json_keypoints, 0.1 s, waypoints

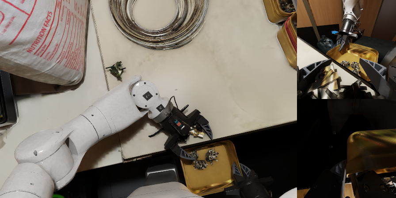R 24 -249 -33, 65 12 -75, -5 99 11, 3. L 100 -143 12, -73 -58 -37, -62 78 0, 88. Camera 165 -43 852, 14 4 -99, -17 -98 -7
{"right": {"points": [-53.7, -263.6, 57.3, 24.8, -260.7, -34.2, 23.6, -238.0, -31.6]}, "left": {"points": [187.7, -74.1, 57.0, 67.0, -100.9, 12.1, 133.8, -185.4, 12.2]}}

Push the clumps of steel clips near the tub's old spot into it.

{"right": {"points": [-53.9, -263.7, 57.1, 24.6, -259.3, -34.1, 23.6, -239.5, -31.8]}, "left": {"points": [168.2, -83.5, 56.5, 47.4, -112.0, 12.0, 116.4, -196.2, 12.1]}}
